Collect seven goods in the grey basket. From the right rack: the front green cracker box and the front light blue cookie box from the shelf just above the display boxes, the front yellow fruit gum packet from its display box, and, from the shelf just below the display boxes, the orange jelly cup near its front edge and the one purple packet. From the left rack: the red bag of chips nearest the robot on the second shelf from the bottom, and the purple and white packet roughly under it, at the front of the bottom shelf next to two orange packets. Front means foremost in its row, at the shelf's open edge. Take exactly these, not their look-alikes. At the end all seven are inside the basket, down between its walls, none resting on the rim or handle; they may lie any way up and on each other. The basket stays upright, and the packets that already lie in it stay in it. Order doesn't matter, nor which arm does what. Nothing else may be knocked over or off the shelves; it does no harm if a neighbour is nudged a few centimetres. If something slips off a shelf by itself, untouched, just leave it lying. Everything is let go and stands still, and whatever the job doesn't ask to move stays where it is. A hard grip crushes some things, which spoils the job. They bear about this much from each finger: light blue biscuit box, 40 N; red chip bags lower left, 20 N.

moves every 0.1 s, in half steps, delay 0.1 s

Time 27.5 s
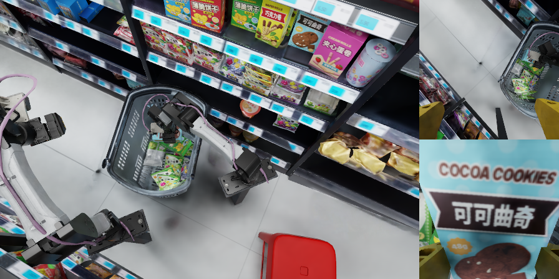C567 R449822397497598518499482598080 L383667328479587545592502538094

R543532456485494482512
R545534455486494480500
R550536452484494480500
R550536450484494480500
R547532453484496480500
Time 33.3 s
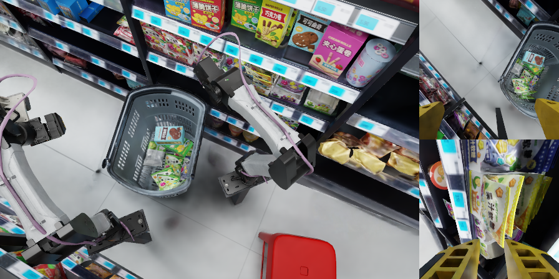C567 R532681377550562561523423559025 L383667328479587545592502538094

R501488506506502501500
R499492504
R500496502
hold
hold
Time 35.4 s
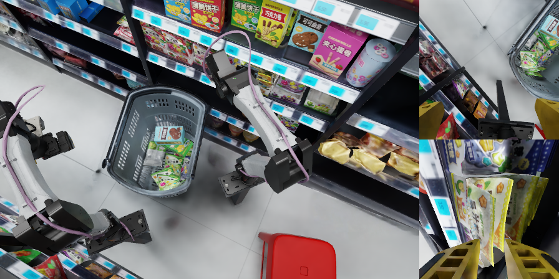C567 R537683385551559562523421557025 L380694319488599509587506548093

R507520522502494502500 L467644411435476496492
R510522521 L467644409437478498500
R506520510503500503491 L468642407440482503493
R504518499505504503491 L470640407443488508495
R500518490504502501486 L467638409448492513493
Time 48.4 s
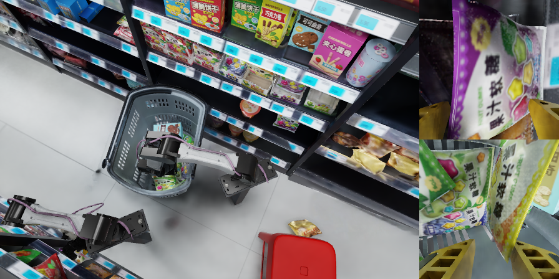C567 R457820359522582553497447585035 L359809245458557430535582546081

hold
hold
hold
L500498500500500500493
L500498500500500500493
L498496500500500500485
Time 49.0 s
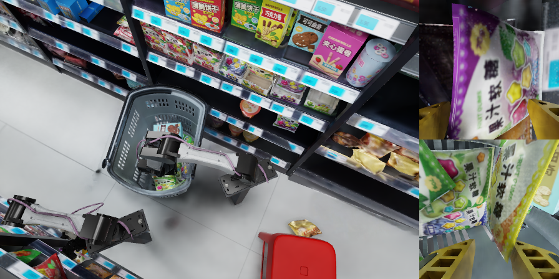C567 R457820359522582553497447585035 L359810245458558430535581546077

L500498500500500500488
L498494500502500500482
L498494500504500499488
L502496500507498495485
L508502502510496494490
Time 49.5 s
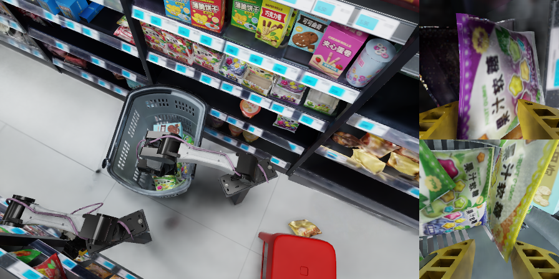C567 R457820359522582553497447585035 L359807244458557429535582545054

L510500502510496494485
L512502501511494496489
L515502505511494496484
L521502509512492494491
L522500513514492493486
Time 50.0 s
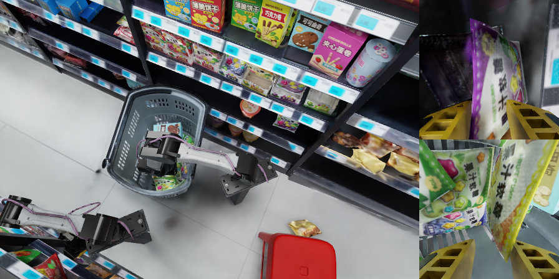C567 R457820359522582553497447585035 L359807245460561431535579550033

L521498517513492495491
L523500526520490494484
L527502537524490493489
L525504543528490492490
L523506544530490492495
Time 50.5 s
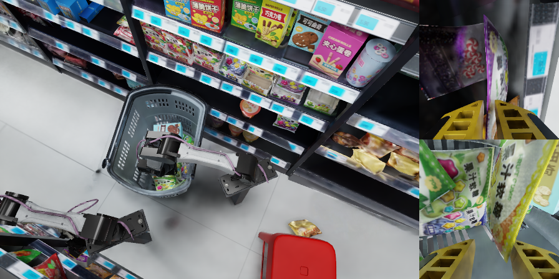C567 R457820359522582553497447585035 L362806249466570437535572560010

L520506537530490492492
L518506531528490492494
L512498519517492496500
L508496510509496498500
L509494506
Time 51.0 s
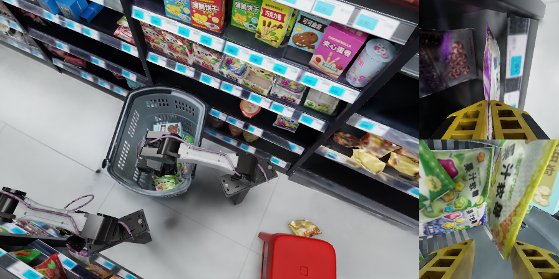C567 R457820359522582553497447585035 L363806254470579447533561572003

L510492502
L501480506502502500498
L492470510502504502498
L488474510
L488482506
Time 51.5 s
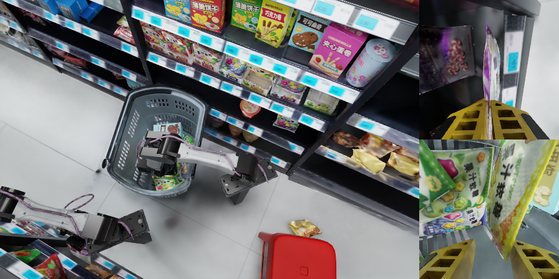C567 R457820359522582553497447585035 L364804255471581449534559573003

L497492503
L502494502
L502494502
L502494500
L500494500
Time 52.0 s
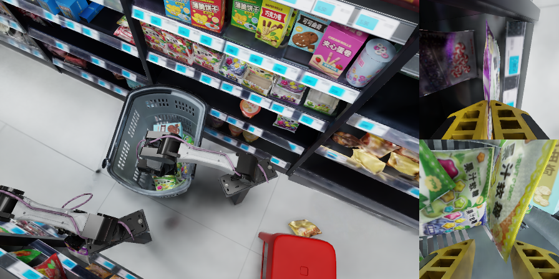C567 R457820359522582553497447585035 L363803256470581449534559573003

L498494498
L496496499
L497496497
hold
hold
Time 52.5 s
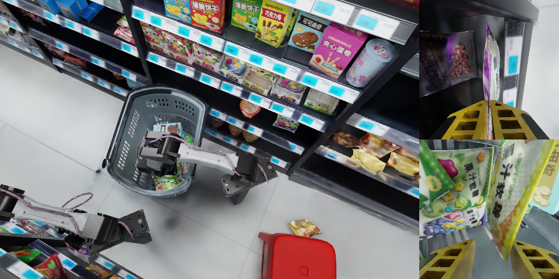C567 R457820359522582553497447585035 L363803256469581449535559573003

hold
hold
hold
hold
hold
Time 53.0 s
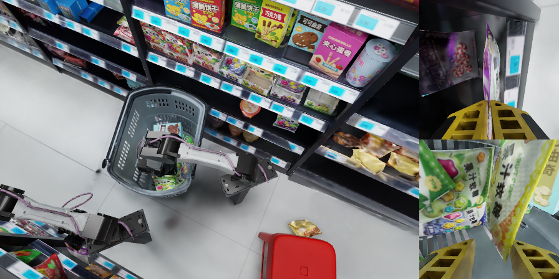C567 R457820359522582553497447585035 L363803256469580448534560572003

R496472489 L504488517
R493444478 L509476533
R497394487509508506500 L517462553
R488346499519516515500 L525458563
R487324532539528527508 L536458569500494500498
R495322558556534535508 L546458570498492498498
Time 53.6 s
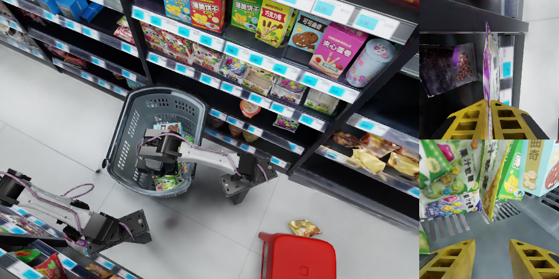C567 R459808357523580555500444583037 L362796266464580451536560571003

R517340569565538537512 L539444581508500512498
R537352574567540538509 L522430595520510529498
R539360574568540544512 L508418600532516542498
R534358575571540551508 L500416602541520546498
R530362568569540558510 L493414607551520548498
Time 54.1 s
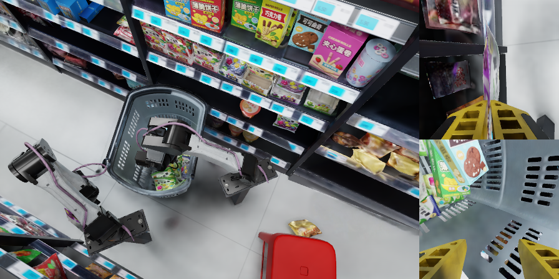C567 R463781368523562575527422557056 L367782287448578466538557573003

R529368562568540562506 L486408616559522550498
R537382553563542567508 L491402625565522547498
R545392547560542569506 L495396632572524545498
R551402540558540572508 L507390635578524538498
R554408535555540574505 L517386635581526532498
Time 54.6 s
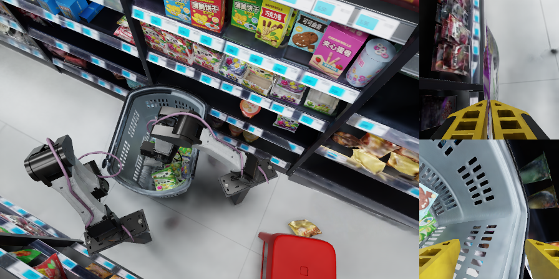C567 R472762377526542587561423519069 L370765306426567503541541581003

R559418532555540576507 L531386636583528523498
R561424528554540578505 L541386636585532515498
R570434524554540578508 L560392634583538504498
R580442520554540578506 L576398638581544496498
R588454518554540578507 L598404639574554488498
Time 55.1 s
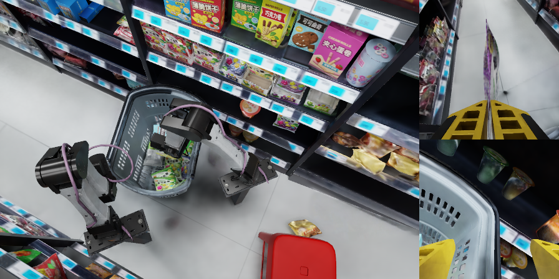C567 R485752382534530589586452483080 L378747328425548545556510582003

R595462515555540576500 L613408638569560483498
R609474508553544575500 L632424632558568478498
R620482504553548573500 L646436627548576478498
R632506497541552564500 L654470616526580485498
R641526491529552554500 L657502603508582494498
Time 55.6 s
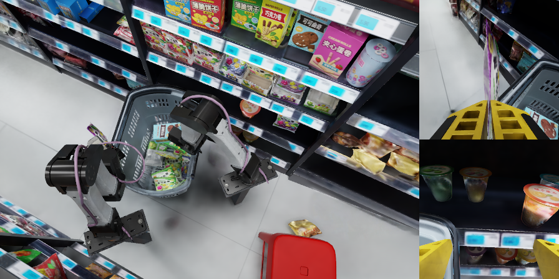C567 R508751383550525583587494450085 L400737349453536581582482555003

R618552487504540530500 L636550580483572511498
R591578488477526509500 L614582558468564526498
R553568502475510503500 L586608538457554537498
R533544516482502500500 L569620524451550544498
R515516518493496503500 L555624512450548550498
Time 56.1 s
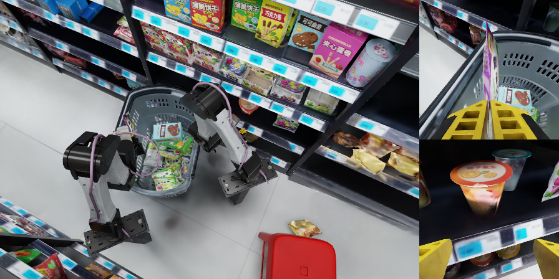C567 R530761381565533568572500431085 L421749361482547586597497523003

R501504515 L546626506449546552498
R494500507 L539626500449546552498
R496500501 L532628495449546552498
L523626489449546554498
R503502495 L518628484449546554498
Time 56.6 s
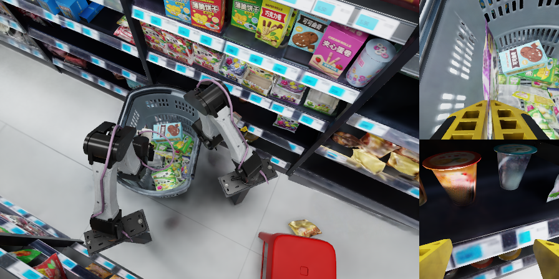C567 R531762384564535568573500431085 L428772362484568571595530492003

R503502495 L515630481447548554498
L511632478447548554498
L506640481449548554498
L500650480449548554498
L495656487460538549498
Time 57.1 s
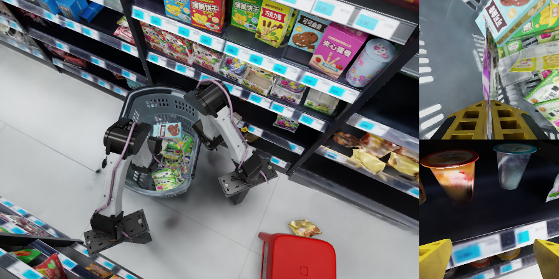C567 R531762383564535568573500432085 L431796361476581554574551456003

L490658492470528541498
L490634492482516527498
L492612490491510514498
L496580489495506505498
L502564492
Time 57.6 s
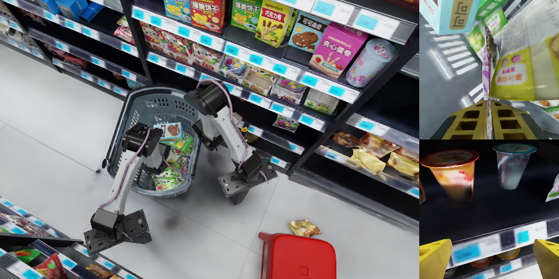C567 R531762383564535568573500432085 L429822360466582545555557439003

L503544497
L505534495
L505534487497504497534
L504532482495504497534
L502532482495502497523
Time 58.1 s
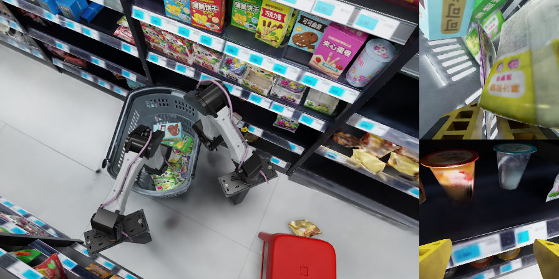C567 R531762383564535568573500432085 L429825362465581547554559440023

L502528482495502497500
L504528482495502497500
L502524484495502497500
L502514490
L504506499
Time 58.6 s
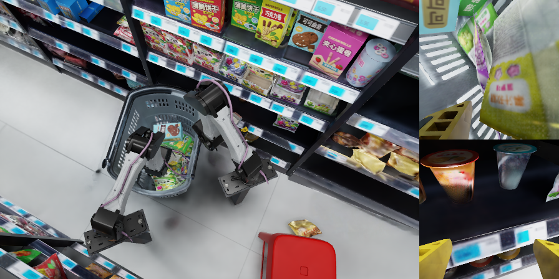C567 R531762383564535568573500432085 L429829359465582545554557438035

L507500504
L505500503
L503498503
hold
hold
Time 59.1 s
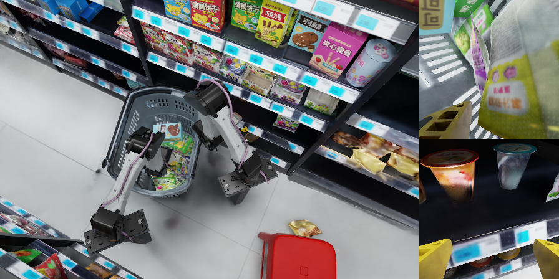C567 R531762383564535568573500432085 L430829359466583545554556437035

hold
R494496519500498498500 L506470493
R485492540503494497500 L512444484
R482490553505492497500 L513392476502490498500
R482488562509492498500 L518350484505478495500
R484488564508494500500 L508322492510460492507
R483486566508492500500 L493316486512446490507
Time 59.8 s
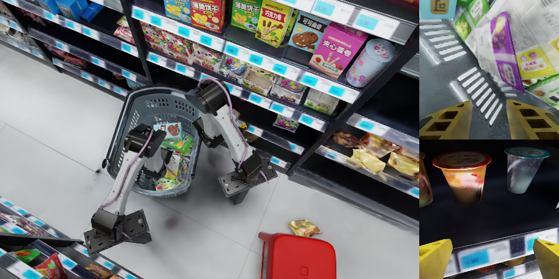C567 R530762388563533571576497435085 L431815352465585540557553437037

R480484571510492500500 L473324463514436493511
R479484575511490498500 L459336437512432494507
R487488577510490500500 L449342427515430495511
R493490578510490502500 L445342426520426494508
R512494576510492502500 L435356432526424494510
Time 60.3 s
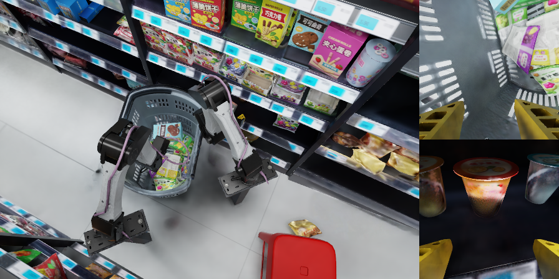C567 R528762399560530574578496438085 L428780347460584537579552468054

R524500575507494504500 L428370435530420494506
R533500571507494504500 L416398428528418496508
R534496569507496504500 L404416423523416497506
R527492563507494504500 L397430418523414499508
R522490558509494504500 L398436416522416501505
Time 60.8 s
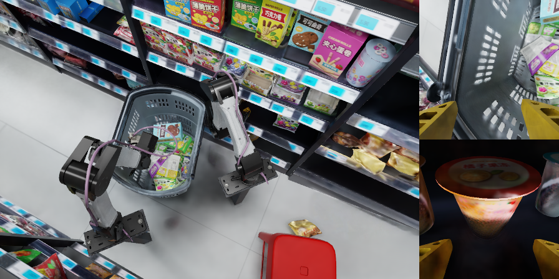C567 R536766409561531573578495437085 L418757339451581532587545518068

R521490552509496504500 L397442409522416503508
R522490550509498504500 L397444403521416507506
R516486540510498502493 L396448389516416512509
R508484528512498503493 L396452376509416514506
R502486519510498502486 L400454361502416519510
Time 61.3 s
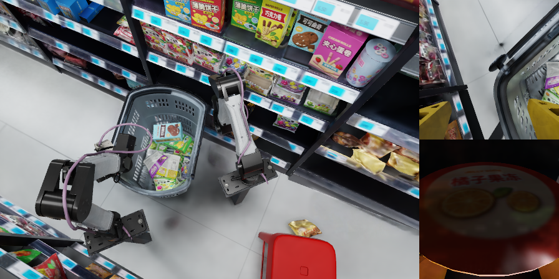C567 R540766416561531573578495437081 L400747325441579516566536566081

R500486516509498504486 L403456349497416522507
R500484516511500505486 L413456339492418525509
R500484516511500505486 L422454335488420528505
R499478514512500503486 L435448334485424529500
R498472510510500502487 L445444334485424531500
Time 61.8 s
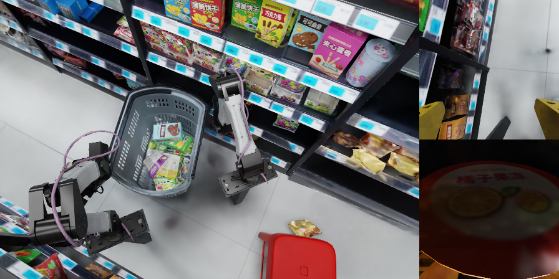C567 R540767416560531573578495438059 L382741301435574482518538591093

R498472510510500502493 L457440335482426533500
R498472510510500502493 L469438337480428534500
R498472510510500502493 L480436340478430536500
R498472510510500502490 L490432344478432536500
R498472510510500502490 L499430348477434538500
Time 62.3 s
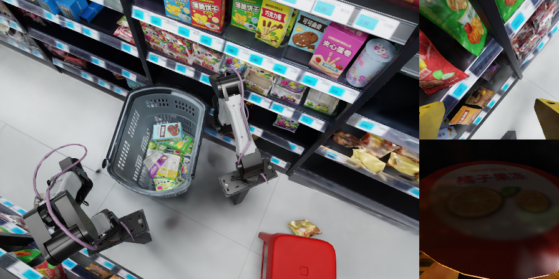C567 R540767416560532573578495438059 L374733273442562447464538585093

R497472512510500502490 L504432353475436539500
R497474512510502502490 L505452376477452530500
R497474514512502503490 L502470400479466520500
R497478512510502502490 L491486428483486513500
R498484508508502502490 L480492444484498507500
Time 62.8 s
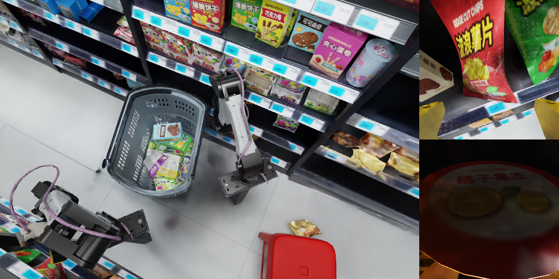C567 R540765416560531574578496438059 L373726250458550424427532561093

R499490504 L481492465485504503500
R502494502 L484486482485506503500
R502496500 L489486493487506501500
L500488492490502500500
L505490489490500500500
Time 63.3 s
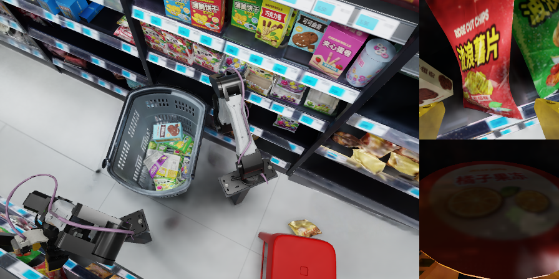C567 R540764417560529575578498438059 L370726245456547424427531561093

L507490489490498500500
L508492490492498500500
L506494491494496501500
L506496493
L503498497
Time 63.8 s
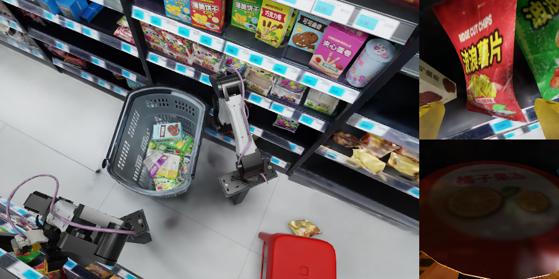C567 R540764417560529574578498437059 L371725244456544422427534560093

hold
hold
hold
R489496487
R476494472
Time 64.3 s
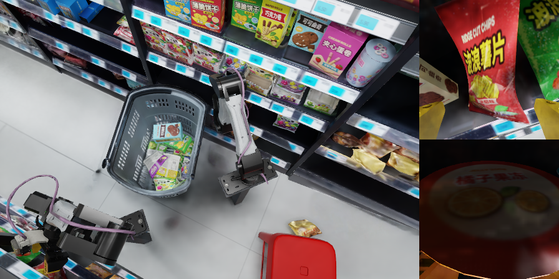C567 R540763417561529574578498437059 L371725244456543421427535559093

R463490453
R454490439
R451486426
R451484415494504499490
R456476410500506502490
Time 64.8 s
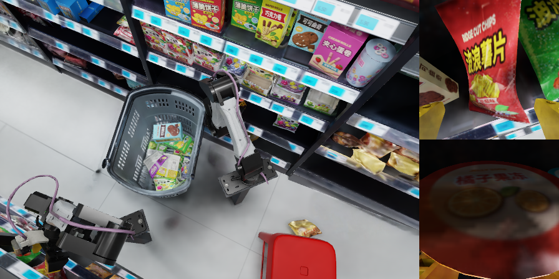C567 R530758410558527577580502439059 L371725244457543421427534559093

R464470406505510503490
R442468411506496501490
R418468416504480499490
R389478428493460484490
R374488439484450470490
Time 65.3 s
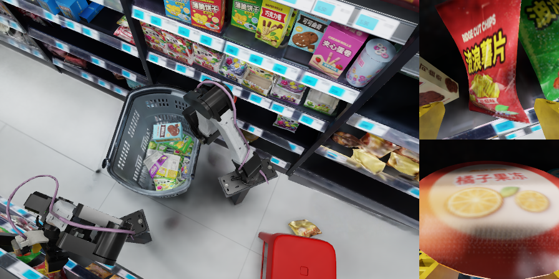C567 R511748397547525585585515449059 L371725244457543421427534559093

R367498454479446456490
R361502463477444448490
R355520470473440449490
R355540470466434449490
R361572461459430456490
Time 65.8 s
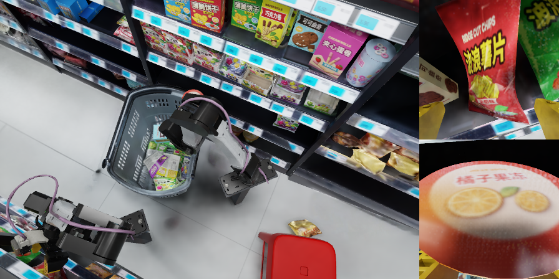C567 R480744390516525595599500483059 L371725244457543421427534559093

R367598454453428461490
R379632438443432473490
R389660426435434481490
R409674412426444494490
R423678405421454503490
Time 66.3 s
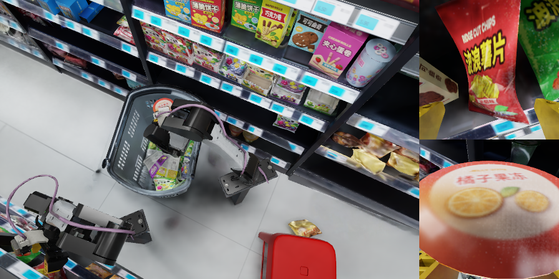C567 R453756383481547586597494524059 L371725244457543421427534559093

R437674396415466512490
R443666389413476515490
R452658383408484516490
R458652378407490514490
R467646372405494512490
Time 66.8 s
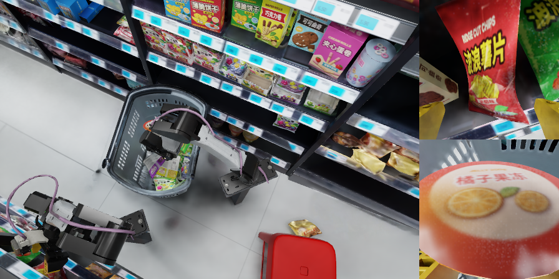C567 R437780369460574554590521538059 L371725244457543421427534559093

R476642368404496509490
R485636364403498505490
R491632359402500501490
R493630355400500498490
R494632351398500496490
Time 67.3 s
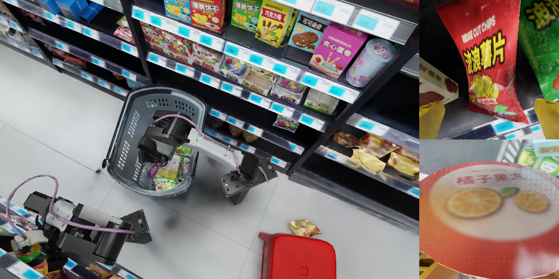C567 R427800352450585513586548520059 L371725244457543421427534559093

R503642366412496493490
R514652380426492492490
R531640408447492488490
R542624430462492487490
R545594446474492486490
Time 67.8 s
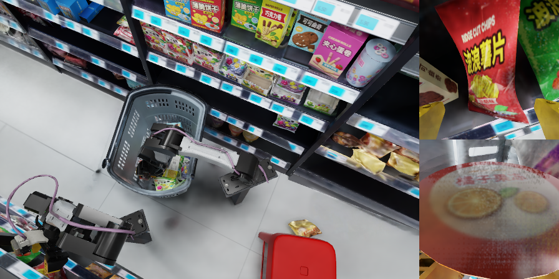C567 R421823338446582482584555500059 L371725244457543421427534559093

R538576457480492489490
R537558461482492490490
R539548462482492488490
R548544459483494486529
R552544460483494486529
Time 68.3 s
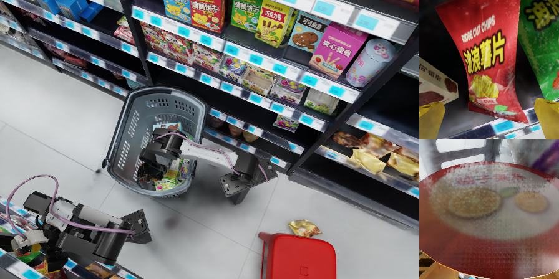C567 R419829337445581480583556499063 L371725244457543421427534559093

R554544459483494484519
R556546459483494484500
R558548460484494482500
R555544463485494482500
R548536470489496485500
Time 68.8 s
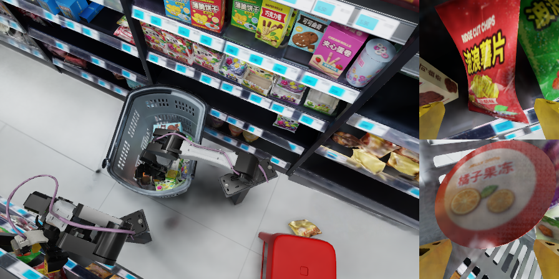C567 R421831335446581477583555499086 L371725244457543421427534559093

R529520480492498490500
R512506490497498495500
R512506492
R512506494
R509506496
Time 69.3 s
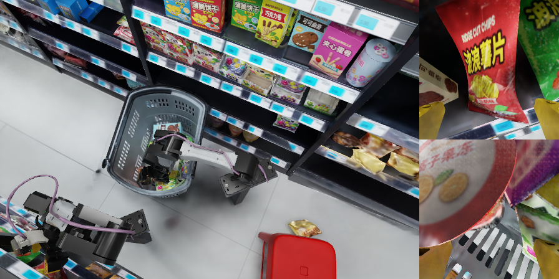C567 R425834333449582473585552498086 L371725244457543421427534559093

R509506496
R509504498
R509504498
R508504500
R508504500
R506504499
R506504499
R506504499
R506504499
R506504499
R504502499
R504502501
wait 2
R509474506 L486504497502502500500
R520448511 L472506496502504502500
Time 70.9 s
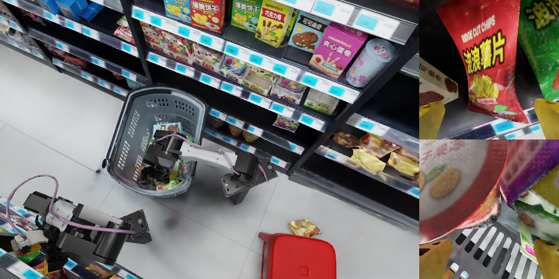C567 R426834332450582472586551498086 L371725244457543421427534559093

R526396522503494503500 L468508489
R519354535506486508500 L471512483500500502500
R474324554518466531500 L476514478
R439312562524446548500 L478516479498500500500
R430326558529432562500 L480516479
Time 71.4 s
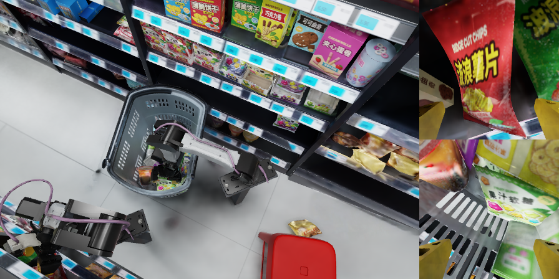C567 R442820331462587468591542505086 L366726241457543421426534558093

R449344546531426562500 L480516479
R470362534531424562500 L482516478
R477368530533424565500 L482514478
R473364531533426571500 L481510475501502506500
R468360532536428576500 L481510475500502508500
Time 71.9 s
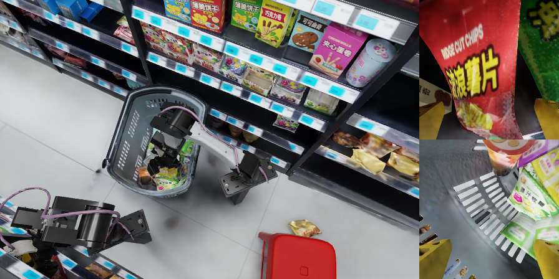C567 R443799335455580460567560544086 L363729237459543420426536557093

R468358534537432580500 L483512476499504506500
R472358533539434582500 L483512476499504506500
R481362531540436585500 L485512474501504506500
R487362530542440587500 L488514473501502506500
R495362530544444590500 L496514481502502502495
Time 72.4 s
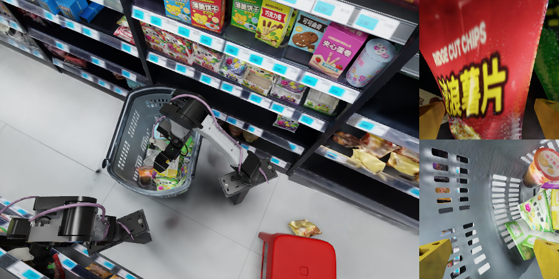C567 R447781338445569452521566572086 L360731231460543419426536556093

R502362529545446592500 L502512490502502502495
R511364531548452595500 L503504497502502502495
R520364531550456595500 L504506499502500502495
R538372531551464593500 L504506499502500502495
R550380534553472592500 L504506499502500502495
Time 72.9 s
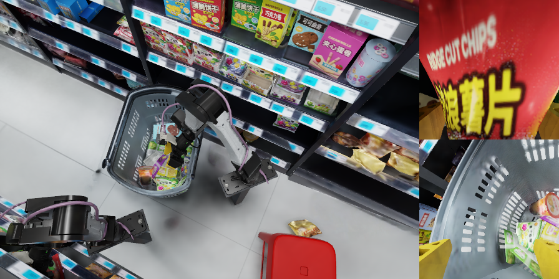C567 R456764340433553449476549583086 L360733229460543419426537557085

R575396539551490583500 L504504499502500502495
R595408544549504576500 L505504497502500502495
R611428552546526559505 L505504497500500502495
R620444560545544547505 L505506497500500500495
R619464563539556527500 L508508500500500498495
